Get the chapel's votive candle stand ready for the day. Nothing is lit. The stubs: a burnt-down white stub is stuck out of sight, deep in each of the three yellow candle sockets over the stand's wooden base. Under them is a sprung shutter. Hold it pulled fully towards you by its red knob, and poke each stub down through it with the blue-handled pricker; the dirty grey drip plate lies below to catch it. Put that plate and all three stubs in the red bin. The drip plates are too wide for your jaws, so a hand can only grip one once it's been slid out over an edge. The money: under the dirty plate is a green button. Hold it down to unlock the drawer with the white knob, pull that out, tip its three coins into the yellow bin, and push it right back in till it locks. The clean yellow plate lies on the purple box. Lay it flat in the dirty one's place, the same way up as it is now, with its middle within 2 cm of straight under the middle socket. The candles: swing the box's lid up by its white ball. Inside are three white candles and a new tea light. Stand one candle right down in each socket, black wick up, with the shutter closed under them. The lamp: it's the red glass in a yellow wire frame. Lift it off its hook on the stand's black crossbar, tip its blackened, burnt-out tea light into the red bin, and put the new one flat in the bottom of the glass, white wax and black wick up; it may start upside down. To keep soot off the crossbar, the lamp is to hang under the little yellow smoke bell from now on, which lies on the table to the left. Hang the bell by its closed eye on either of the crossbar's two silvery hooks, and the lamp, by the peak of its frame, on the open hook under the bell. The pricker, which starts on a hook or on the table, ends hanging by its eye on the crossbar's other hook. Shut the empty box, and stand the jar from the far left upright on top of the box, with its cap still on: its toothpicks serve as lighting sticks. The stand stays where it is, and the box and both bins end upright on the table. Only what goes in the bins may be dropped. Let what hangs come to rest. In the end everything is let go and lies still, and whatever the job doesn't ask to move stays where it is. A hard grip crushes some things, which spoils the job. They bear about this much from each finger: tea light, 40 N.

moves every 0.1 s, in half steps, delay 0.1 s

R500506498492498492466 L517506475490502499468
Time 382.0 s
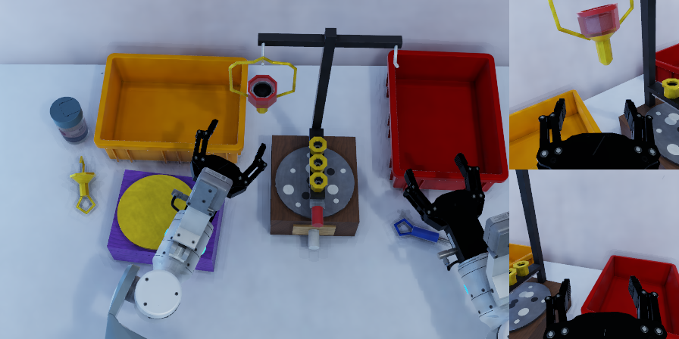C564 R565727365469495595595496531073e602734223 L494727377540500592589524461072e437728240

R500512496485498483466 L535512452478504499468
R500508494485498481477 L541510442476506499479
R500506494485498481493 L541510442478506499495
R500506494485496481500 L543512440478506499500
R498504496485496483500 L543512440476506499500
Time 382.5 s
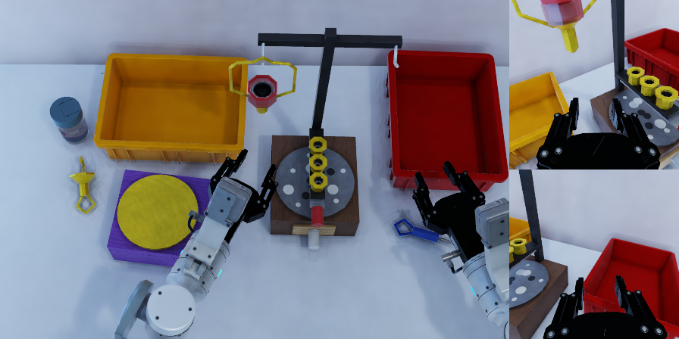C564 R565731364468513594593488533039e606732224 L502730365543517589588516455041e438729235

R498510496481496479500 L526504465472496468500
R498512494478496473500 L509496490469486440500
R498508492478496471500 L498498500466480432500
R496506494478494473500 L498500500464480432500
R498508494478494473500 L498500500464480432500
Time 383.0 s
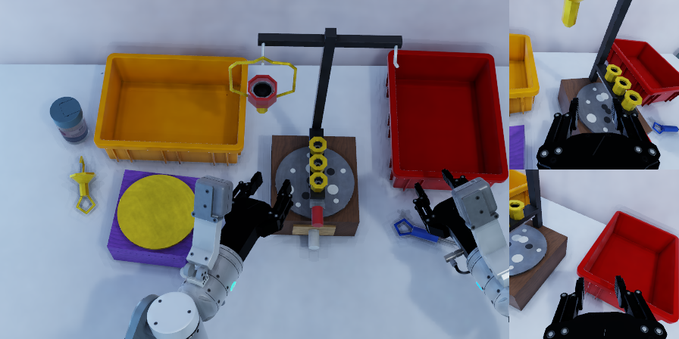C564 R565736361471539587588475540039e613729230 L507732359545523586587467463041e449733228

R500508496478494473500 L498498500466480432500
R498506496481496477500 L515504477470488460500
R500502498485496479500 L533512452473498488500e517500481
R498506498485496481500 L541508444476502497500e495500484
R500506500485496481500 L541510442478504503500
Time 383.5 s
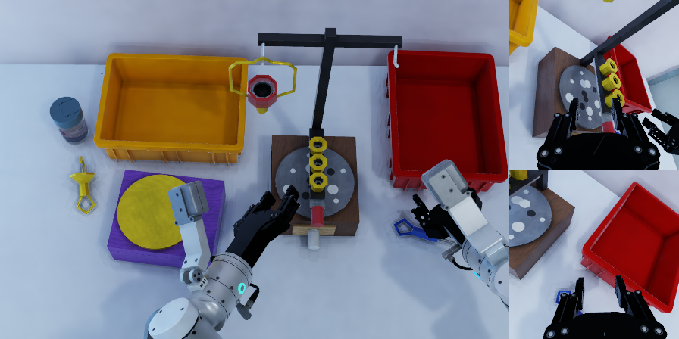C564 R566739359479561577580466549039e619723242 L511733354545532583570430488041e465735223

R500508498483494481500 L543510440476504501500
R502506498485494483500 L545506445478504497500e513500491
R504508498481492481500 L526500469488502497500e480500501
R504514496473490478500 L505500490
R512510501473488476500e565336594
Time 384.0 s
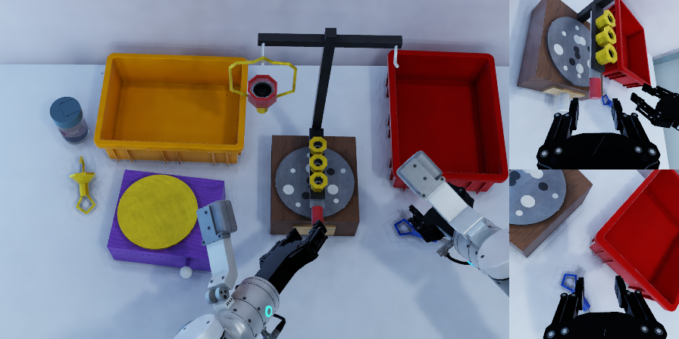C564 R564743357483576563571465561039e624712254 L519736342547546575570429499041e466735221

R524512499467486474500e541338590 Le467500510
R536506506470488472500e512362577 Le459498514
R524500507475486477500
R510506503475484481500
R508510500473486480500
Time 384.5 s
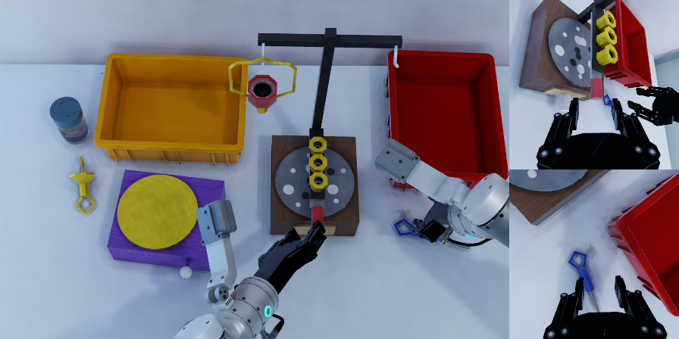C564 R566748354492593537556474579039e628681273 L519736342547546575571430498041e461735222

R506510500473486480500 Le469498510
R506508502473486480500e443418553 Le465498512
R508502506487492489500e462442532
R510500509489492489500
R508510496481490487500
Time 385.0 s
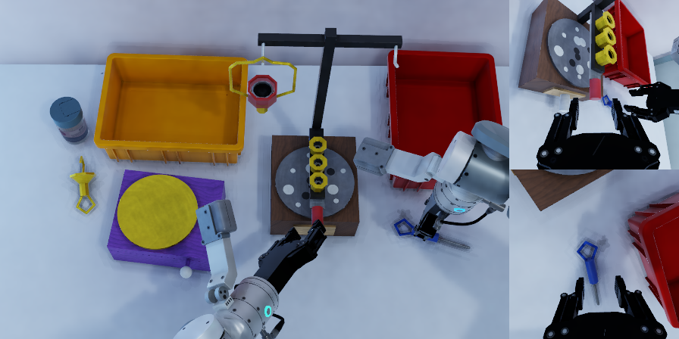C564 R566751353501599515543486589039e617665285 L519736342547545575571429498041e458735223

R504506500485490487500
R506506502483492487500
R506510500479490487500 Le482498507
R506508502483490487500 Le482498507
R506502504494496492500
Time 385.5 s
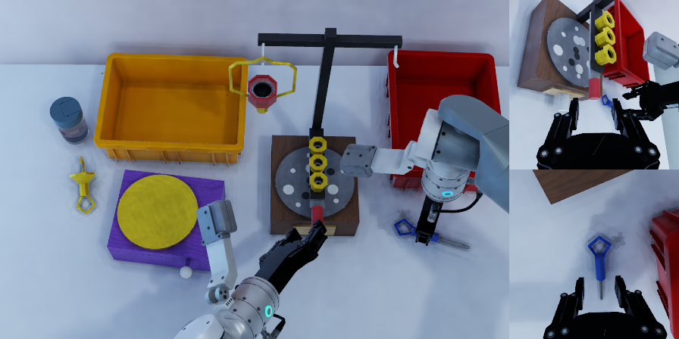C564 R567754351510599496534500594039e605659291 L519736342547545575570429498041e456734224

R504498504e488488503
R502498502e494488502
hold
hold
hold
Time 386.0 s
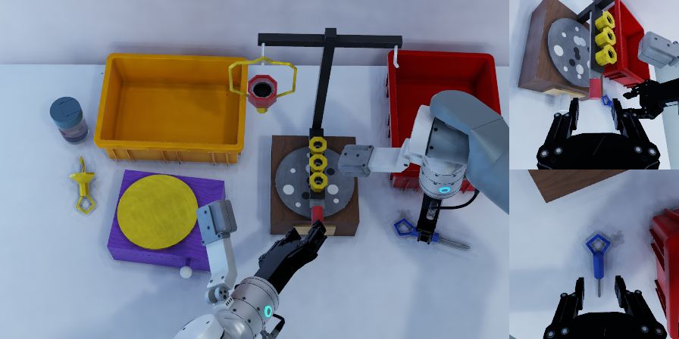C564 R568754351513599495533500594039e601658293 L519736342547545575571429498041e455734225

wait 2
R502520502 L509510515
R504540502498498500500 L518518529
R506548496 L522518533
R508544496 L520516531
R506532496 L515512523
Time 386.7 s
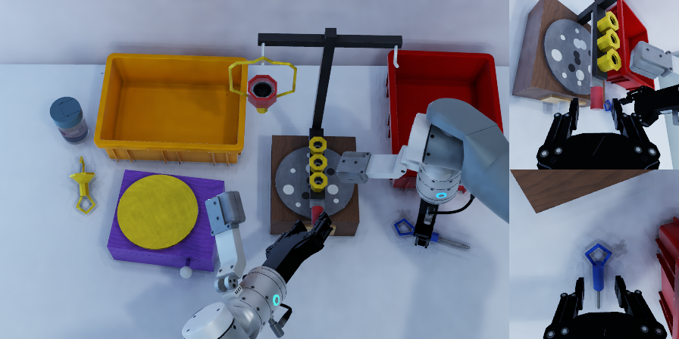C564 R568761352513599495532500595039e600661293 L522739347547546575571429498041e456734228

R504522498 L511508515e493498520
R502510500500500500462 L506502508500500500460e489498513
R500504500502500500462 L500502502500500502460
R500500500502500500475 L500500500500500500474
R500500498500502500486 L500500500500500500485
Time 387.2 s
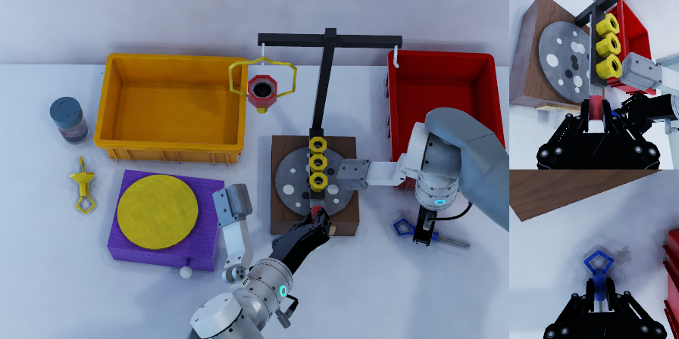C564 R568765351513599496532500595014e600664293 L524740350547546575571429498016e456734232

R502500500500502500487 L500502500500500500485
R502500502500500502486 L500502500500500500485
R496470502504502504490
R490442501508506508490
R486434507509504511490
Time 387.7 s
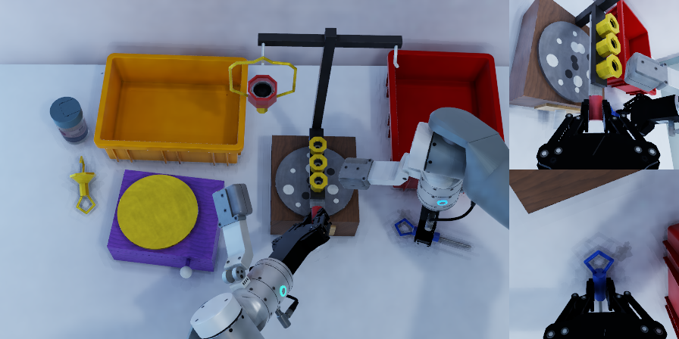C564 R568761351511599497533499594014e603663292 L524740350547546575571429498016e456734232

R477444509517506517490
R467452508525510523490
R464452504524512527490e568504464
R462456502524512527490e562510464
R466454504527512526490 Le488498505
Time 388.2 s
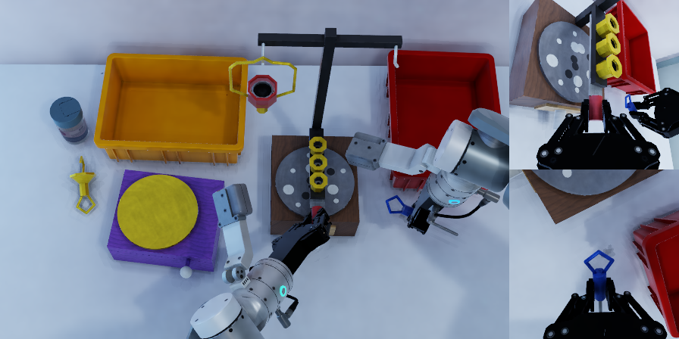C564 R561748354494599516542488590014e617661285 L524740350547545576571429498016e456734232

R464454502527510526490 Le488498505
R464456502524510527490
R462458502524510527490
R464458502524510529490e534522466
R462458500522510531490e530514468
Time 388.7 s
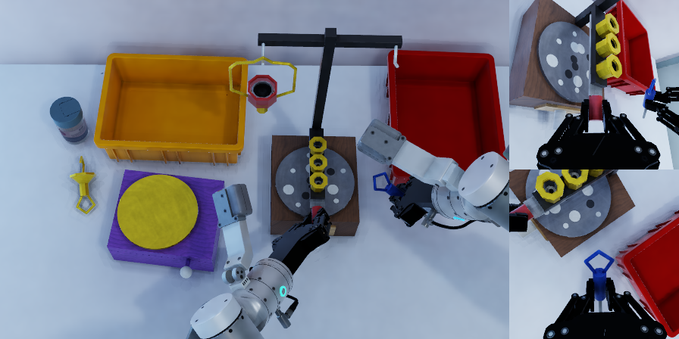C564 R551735356474587541556479580014e629668276 L524740350547545576571429498016e455734232

R468456504520508529490
R466456502520506531490
R466456504520508531490
R466458502518508531490
R466458502520506533490
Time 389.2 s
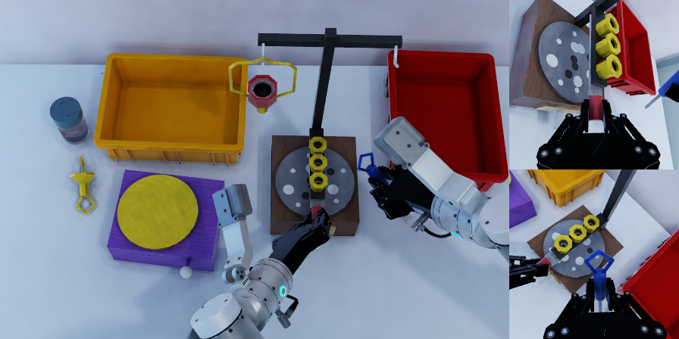C564 R542723358456567560567481571014e635673268 L524740350547545576571429498016e455734232

R468458502520506533490
R468462502518506531490 L500500492
R466462502518506531490 L499500484
R480480501511504519490 L501500484
R476494501509502517490 L501500484
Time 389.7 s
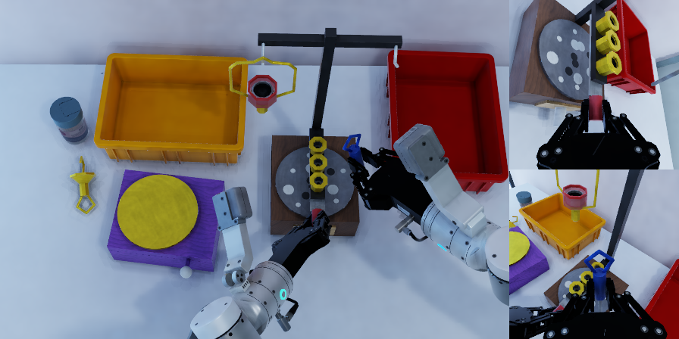C564 R534712360444541572576489565014e637679265 L524740348547545576571429498016e455734231

R468490504515502523490 L499500484
R470500502511502521490e488538501 L501502484
R478510503505500514490e488536501 L501500490
R482508503505500512490 L500500494
R484506503505500510490
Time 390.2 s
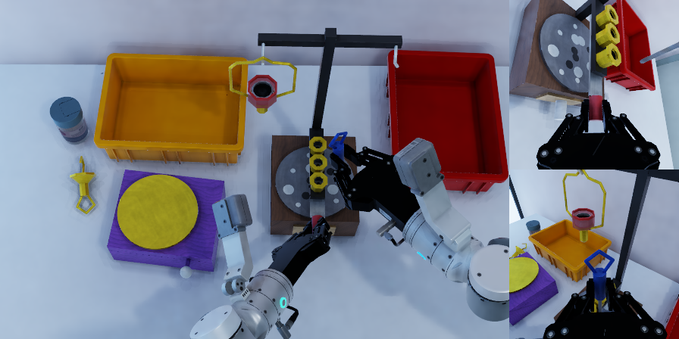C564 R527710361440524576578495563014e634686265 L524740346547545576571429498016e454734229

R484508501503500510490
R486508501504500508490
R486510501504502508490
R486508501504502508490
R490508499
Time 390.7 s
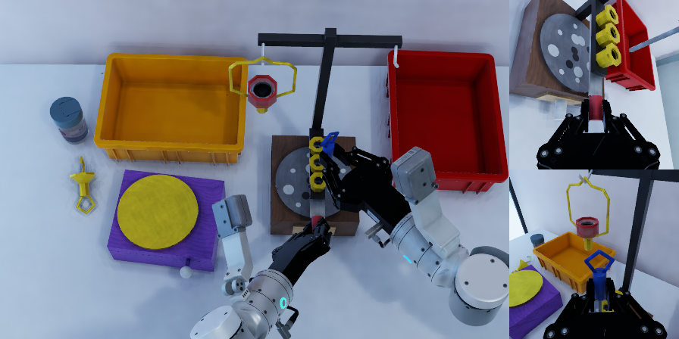C564 R524710361439515577578499562014e632690266 L524740346547545576571429498016e454734229

R498506500
hold
hold
R498506500
R498510500498500502490
R498524500
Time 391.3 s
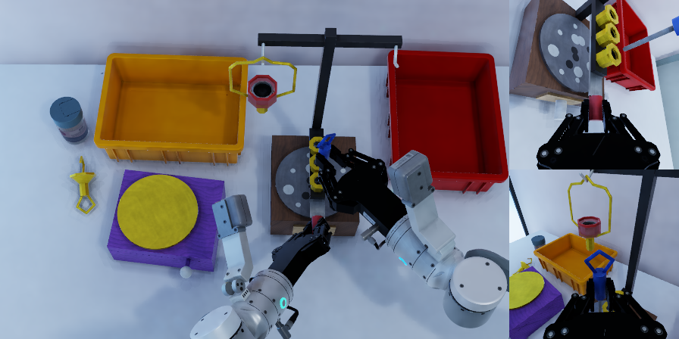C564 R523712361438514578578500562014e631692266 L524740346547545576571429498016e454734229

R500534500
R498540498
R498538498
R498538498
R498542498
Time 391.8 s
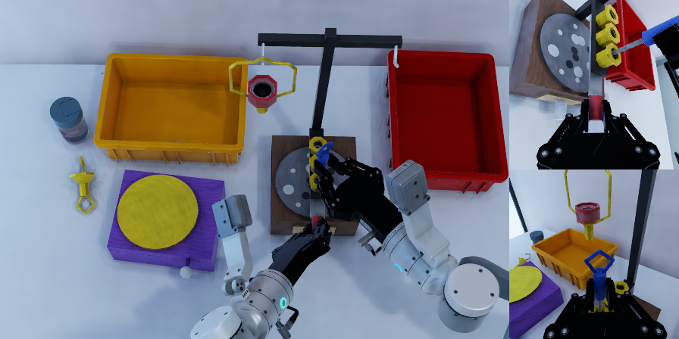C564 R523719362438514578578501562015e630694266 L524740346547545576571429498016e454734229

R498502498
R498462498
R500434502
R502432502
R502462530
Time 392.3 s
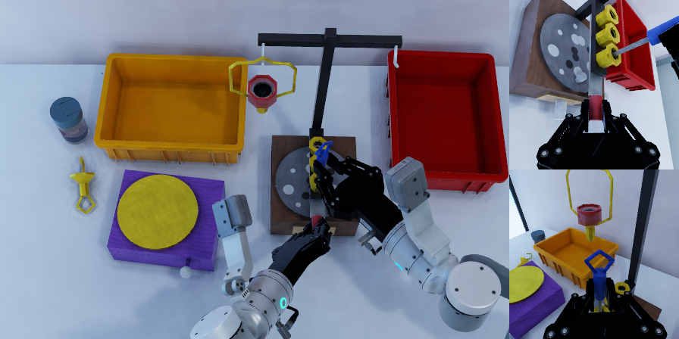C564 R523715361438515577578501562015e630693267 L524740346547545576571429498016e454734229

R503494560e477514519
R503506546e481516513
R501516516
R498528500
R498538498
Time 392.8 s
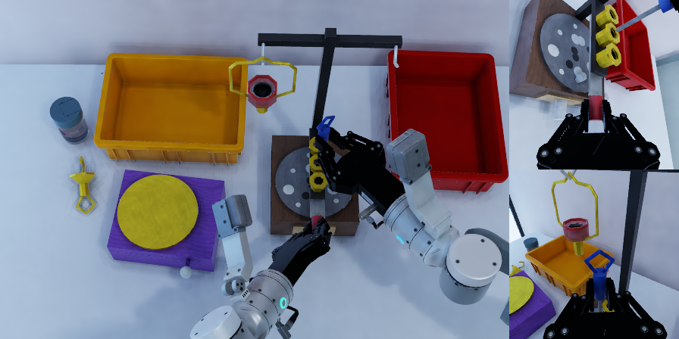C564 R523714369439514578578501562015e627694269 L524740346547545576571429498016e454734229

R498540498
R498538498
R498542498
R498504498
R498462498
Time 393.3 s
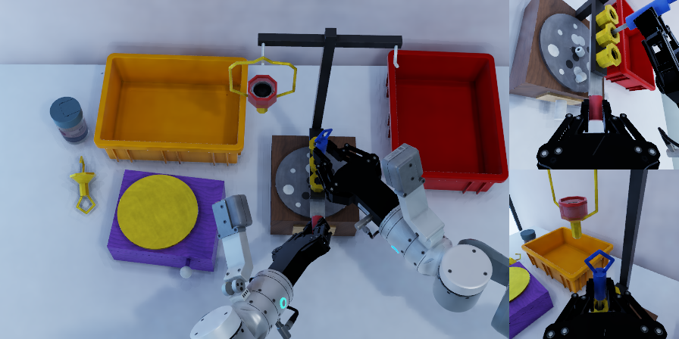C564 R523722369438515577578501562015e626697269 L524740346547545576571429498016e454734229

R500434502
R502430502
R502462530
R503492560e473512520
R503506546e477516515
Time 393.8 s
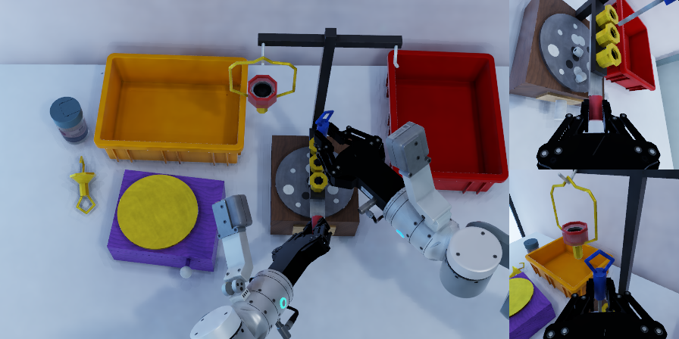C564 R523712372438514577578501563015e627694270 L524740346547545576571429498016e454734229

R501516516
R498530500
R498538498
R498540498
R498538500
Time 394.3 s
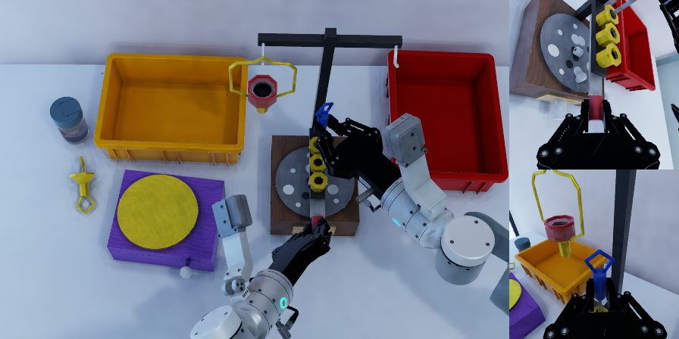C564 R523717377438514578578501562015e624697271 L524740346547545576571429498016e454734229

R498540498
R498502498
R498462498
R500434502
R502430502
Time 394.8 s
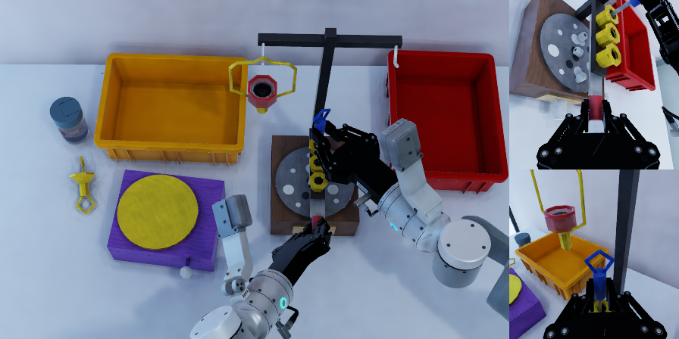C564 R523718376438515577578501562015e623697271 L524740346547545576571429498016e454734229

R502456502
R500480502e500504498
R500498500e498508496
hold
hold
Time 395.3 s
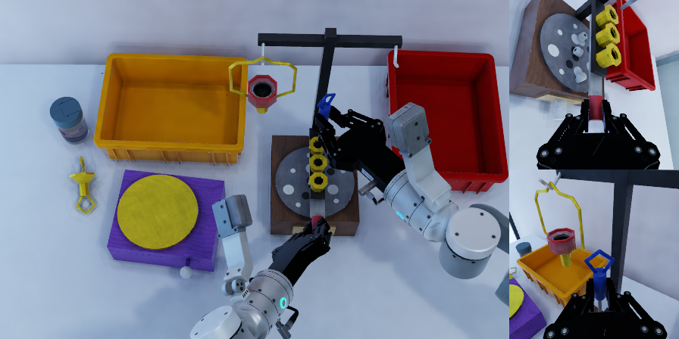C564 R524711377439515578579501562015e625696271 L524740346547545576571429498016e454734229

R498498498
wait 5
R518476497500506500490 L499500510
R537452492500514500490 L501500522
R538446494502514500490 L501500526
R543450490502514500490 L501500514500500500519
R555456489502520500490 L500500504500500500519
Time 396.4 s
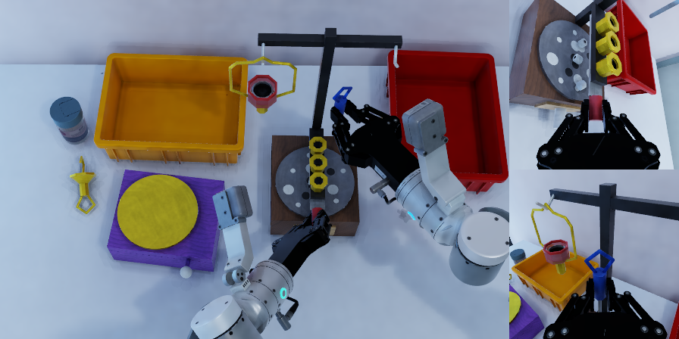C564 R530703375445514582583501555015e628693268 L524740349547545576571429498017e455734232

R557458489502520498490 L500500502500500500516
R555460491500520500490
R558458497502522500490
R540468498502514500490
R515490513
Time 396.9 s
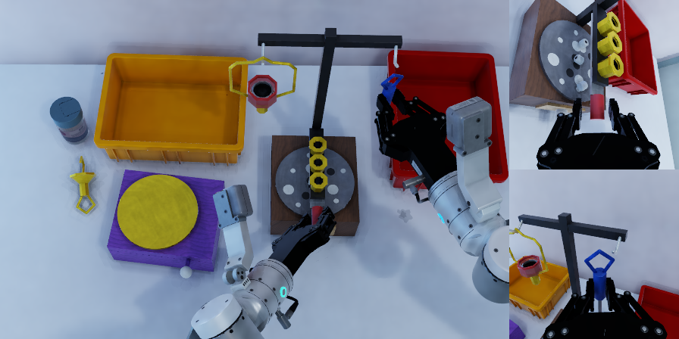C564 R543693373461513591592500539015e633690264 L524741349547546575571430499034e455734232

R504504528e487512509
R504512532e485514511
R504516528
R503516524 L485486477
R501516520 L473472454
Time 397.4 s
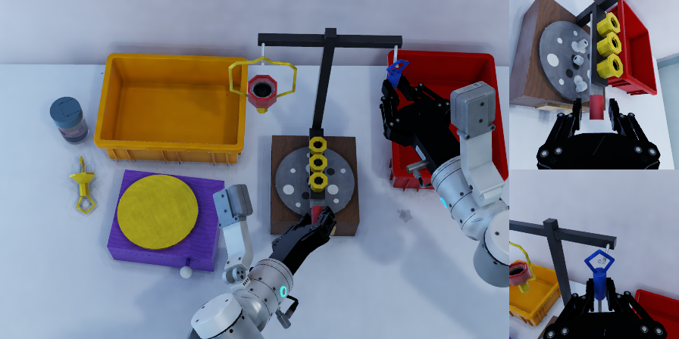C564 R545694379462513592592500538015e631692265 L523740349547546576571429498034e454734232

R501514512 L472478458
R502516508 L471490490500510498466
R500520508 L465496514498520496466
R500518504498500500528 L450496529498520496480
R500510502498500500528 L450494531500522496500
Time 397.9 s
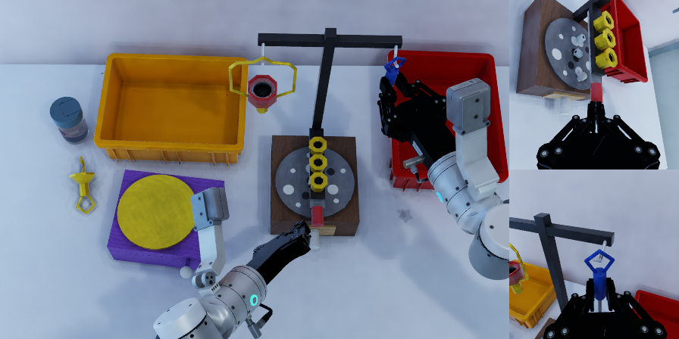C564 R545697382462513592592500538017e630693267 L517736344556545569568427492001e446732230

R502504500500500500523 L465496522524530527500
R502504500500500500507 L481500513551536555500
R500504500 L500502498556542563500
R502504500 L498504496556542563500
R502504500 L498498498558544563500
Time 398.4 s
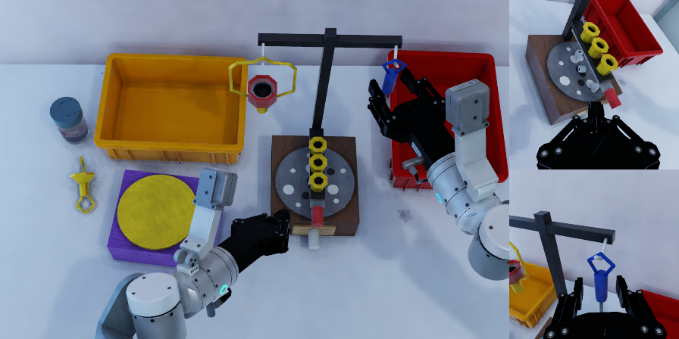C564 R545697382462513592592500539042e630693267 L512735348561544566579464450000e428723239

L498500498558544563500
L481506517534538532500
L464512534506532502500
L443518553498526496500
L449516551500526494500
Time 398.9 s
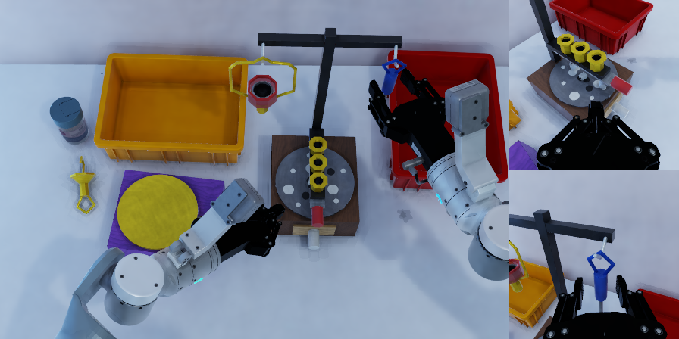C564 R545698382462513592592500538042e630693267 L509737351572541556559505419000e415709248

L466510534500514496500
L472508530500512496500
L478508527500520494500
L470510534498516496500
L483504521500508498500
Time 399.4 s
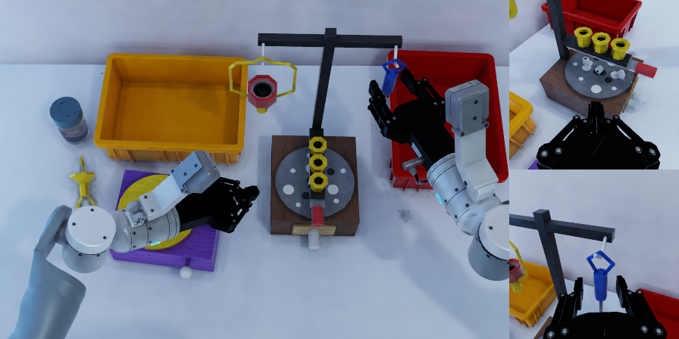C564 R545698382462513592592500538042e630693267 L500739359583537541544502410000e417706256

L487504517500506498500
L489506511500510498500
L487506515500510498500
L489504513500508498500
L491504514500506498500
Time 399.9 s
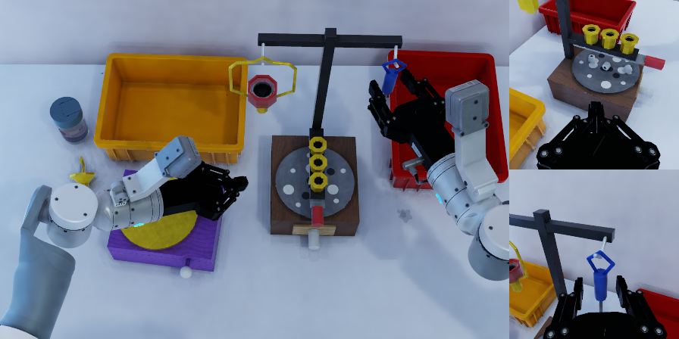C564 R545698382462513592592500538042e630693267 L497740363587535535537501407000e420706262

L491504512498506498500
L491506510498506500500
L493504510500506500500
L498502504
hold
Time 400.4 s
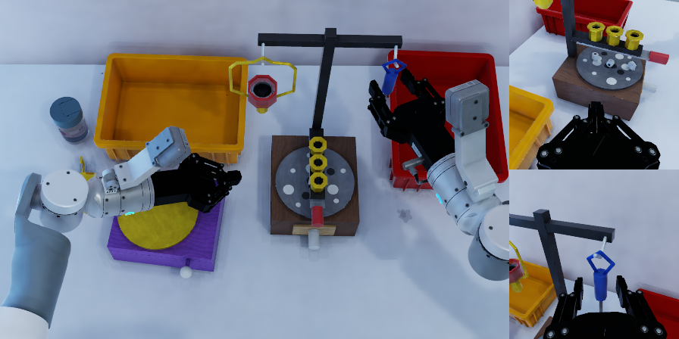C564 R545698382462513592592500538042e630693266 L495741366589534530532500405000e423705267

hold
hold
R512496473
R523494445
R516494457
R508522468504492496484
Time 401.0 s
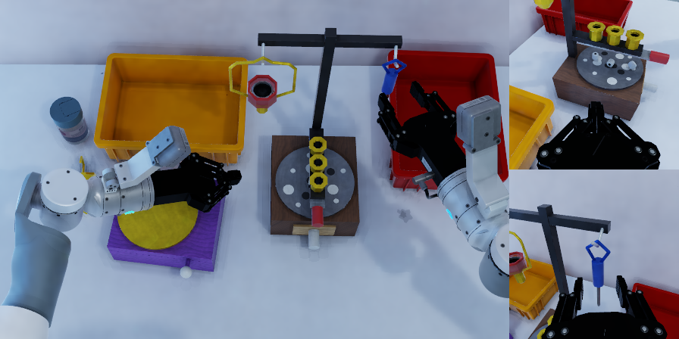C564 R548698376462513592592500538042e634692262 L495741366589534530532500405000e424705267

R504548466506486494484
R508554472502488496490
R505554478504488496500
R503562480508484494500
R505568482504486494500
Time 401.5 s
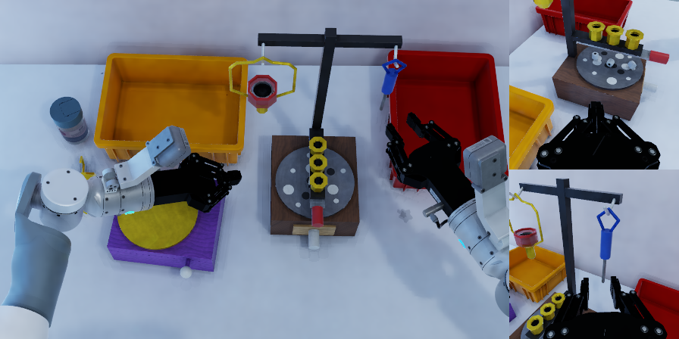C564 R548707369452508587587494549027e638692255 L495741366589534530531500405000e424704267

R507566482504488494500
R503566480506484492500 Le494490504
R505564482504486494500 Le494490504
R506534492515494477500e498512494 L519512513
R500512498528496458500e498504498 L547526521
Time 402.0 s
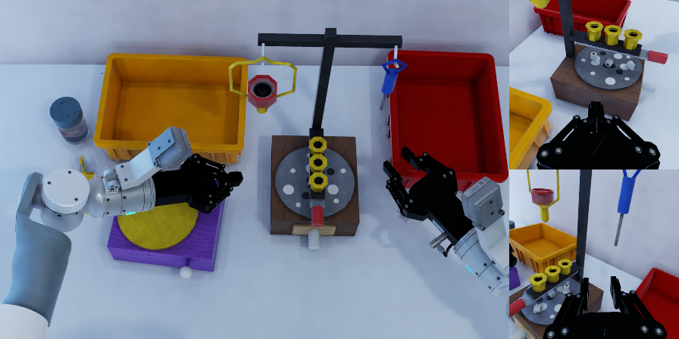C564 R550722364442507581579482558027e638694253 L496742366589534529531500405000e424704268

R498496502532496458500 L565532520
R500496504539496448500 L555522513
R500498504546496435500 L545512511
R502496502548496433500 L534506506
R502494502548494435500 L530502502
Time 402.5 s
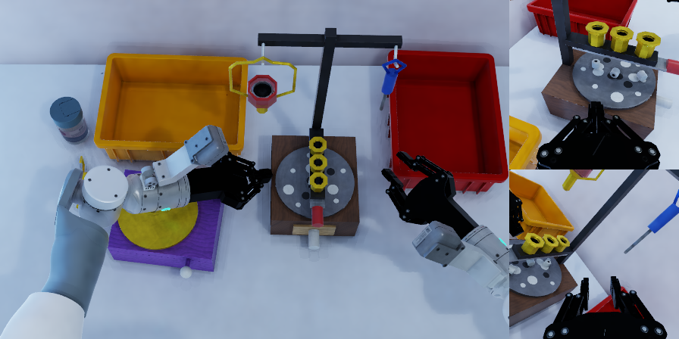C564 R550724364442507581552427544027e638693253 L508747369589534529531500405000e432706273

R500494502548494433500 L526500499
R500494502550494433500 L530498498
R498522492534490462500 L528500496
R501552484515486489500 L526500496
R503560484506488496500e490526497 L518502497
